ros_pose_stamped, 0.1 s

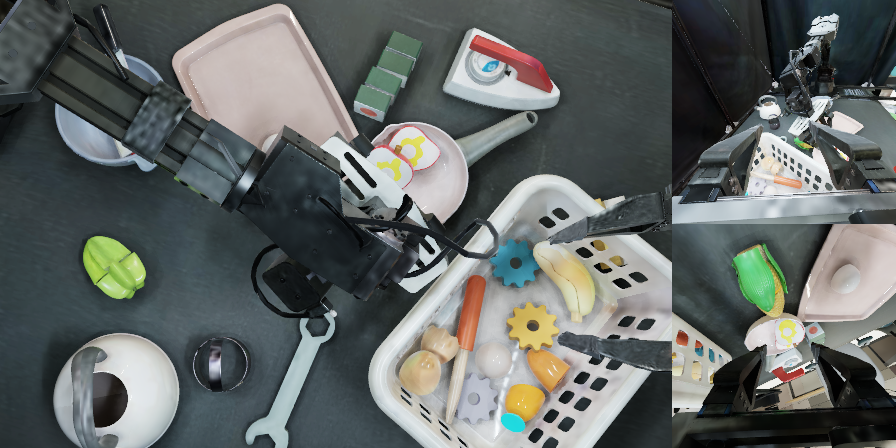R 12 33 79, -42 -2 -91, -49 -84 24, 61. L 83 179 251, 31 -95 -10, -95 -30 -7, 62. Camera 161 27 756, -14 -4 -99, -30 95 0
right_pose: {position: {x: 0.0124, y: 0.0331, z: 0.0790}, orientation: {x: 0.936, y: -0.277, z: -0.206, w: 0.070}}
right_gripper: {position: 0.0610}
left_pose: {position: {x: 0.0835, y: 0.1793, z: 0.2513}, orientation: {x: 0.583, y: -0.458, z: 0.557, w: 0.373}}
left_gripper: {position: 0.0618}

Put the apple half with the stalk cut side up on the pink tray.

right_pose: {position: {x: 0.0102, y: 0.0325, z: 0.0769}, orientation: {x: 0.935, y: -0.278, z: -0.206, w: 0.074}}
right_gripper: {position: 0.0621}
left_pose: {position: {x: 0.0836, y: 0.1793, z: 0.2511}, orientation: {x: 0.584, y: -0.458, z: 0.557, w: 0.373}}
